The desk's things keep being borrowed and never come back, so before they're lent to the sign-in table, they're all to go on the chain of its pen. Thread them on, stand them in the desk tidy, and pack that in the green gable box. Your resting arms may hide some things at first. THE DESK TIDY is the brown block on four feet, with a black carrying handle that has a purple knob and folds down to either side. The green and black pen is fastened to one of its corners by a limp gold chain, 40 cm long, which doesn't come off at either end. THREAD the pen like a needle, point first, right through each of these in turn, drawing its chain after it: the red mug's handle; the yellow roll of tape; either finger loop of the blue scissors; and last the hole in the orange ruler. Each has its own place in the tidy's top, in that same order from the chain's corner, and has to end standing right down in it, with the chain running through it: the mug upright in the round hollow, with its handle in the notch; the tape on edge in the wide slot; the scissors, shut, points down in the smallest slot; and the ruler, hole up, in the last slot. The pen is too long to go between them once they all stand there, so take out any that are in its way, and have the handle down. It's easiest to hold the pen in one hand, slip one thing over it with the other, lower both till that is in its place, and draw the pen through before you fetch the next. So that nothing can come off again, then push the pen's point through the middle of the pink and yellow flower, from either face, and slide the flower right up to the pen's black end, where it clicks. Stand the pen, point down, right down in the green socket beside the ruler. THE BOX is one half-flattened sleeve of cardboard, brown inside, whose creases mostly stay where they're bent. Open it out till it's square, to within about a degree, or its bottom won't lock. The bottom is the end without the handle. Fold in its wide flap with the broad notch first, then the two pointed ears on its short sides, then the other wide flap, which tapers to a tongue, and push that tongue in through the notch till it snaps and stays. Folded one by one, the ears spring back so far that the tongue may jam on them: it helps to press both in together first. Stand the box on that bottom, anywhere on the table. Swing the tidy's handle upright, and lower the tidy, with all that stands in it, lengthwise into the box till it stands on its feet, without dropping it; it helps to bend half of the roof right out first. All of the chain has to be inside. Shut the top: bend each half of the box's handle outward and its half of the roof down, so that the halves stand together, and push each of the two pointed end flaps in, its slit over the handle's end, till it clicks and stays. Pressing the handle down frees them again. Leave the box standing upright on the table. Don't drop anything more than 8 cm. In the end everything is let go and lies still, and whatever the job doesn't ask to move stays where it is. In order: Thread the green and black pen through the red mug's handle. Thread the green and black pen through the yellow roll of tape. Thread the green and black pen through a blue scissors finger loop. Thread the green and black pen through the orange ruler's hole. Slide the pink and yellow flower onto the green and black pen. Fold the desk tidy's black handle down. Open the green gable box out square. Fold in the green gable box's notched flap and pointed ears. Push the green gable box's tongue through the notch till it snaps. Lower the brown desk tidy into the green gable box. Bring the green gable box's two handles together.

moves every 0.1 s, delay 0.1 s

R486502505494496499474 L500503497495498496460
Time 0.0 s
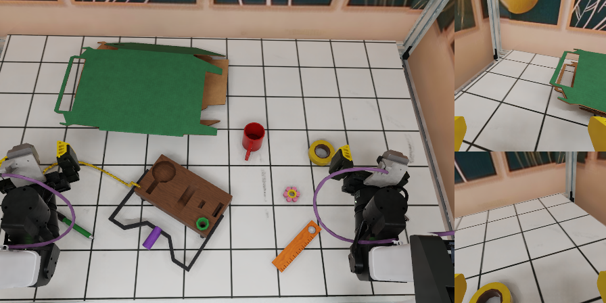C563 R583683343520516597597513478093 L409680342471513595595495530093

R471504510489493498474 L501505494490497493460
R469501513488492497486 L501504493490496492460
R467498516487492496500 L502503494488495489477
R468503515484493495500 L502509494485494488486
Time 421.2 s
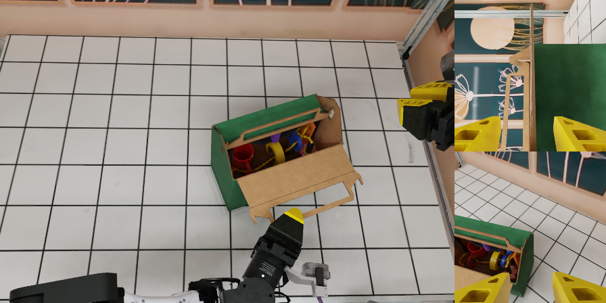C563 R574623337448548570580500560030 L536664302552501585500600500040

L502505499
L501503500
hold
hold
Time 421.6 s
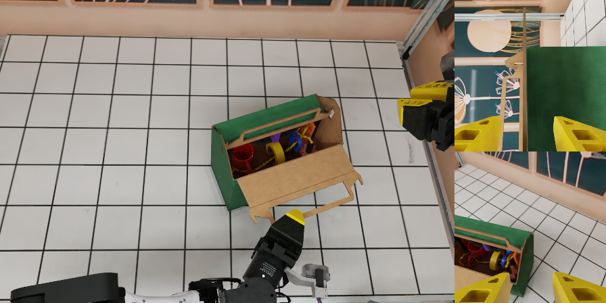C563 R574623337448548570580500560030 L537665302554502584498600498040

hold
hold
hold
L500499500500499500460
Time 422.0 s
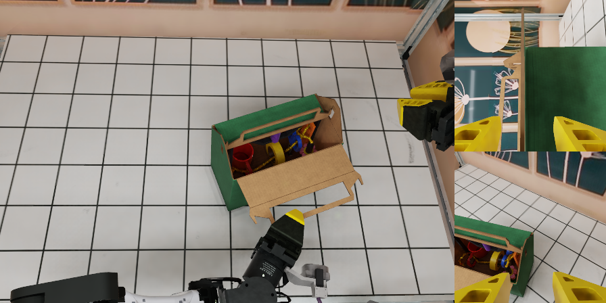C563 R574623337448548570580500560030 L537666302554503584498600498040

L499499500500499500460
L499499500500499500483
hold
L499501500
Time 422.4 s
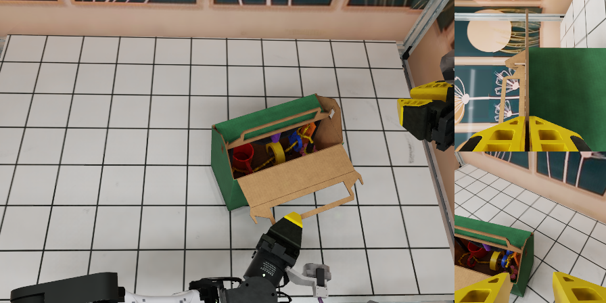C563 R574623337448548570580500560030 L537665302554502584500600497003

hold
L499502500
hold
L499492500493500499498
L498483501486500496498
L497475504480500494498
L494470506477500493499
L493471510475501492499
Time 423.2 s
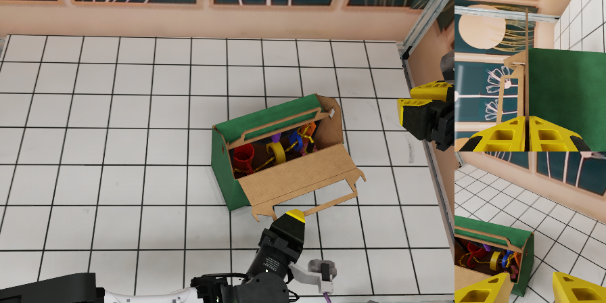C563 R574623337448548570580500560030 L538660303553510584504599486002

L491475512474501492499
L490479513473501492499
L490482514472502491499
L489485516472502491499
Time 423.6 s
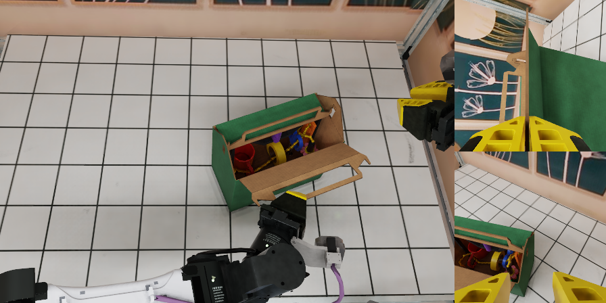C563 R574623337448548570580500560030 L537651307554524581513592464002

L488487516472502491499
L488490517472502491499
L487492516471503491499
L487495516471503491499
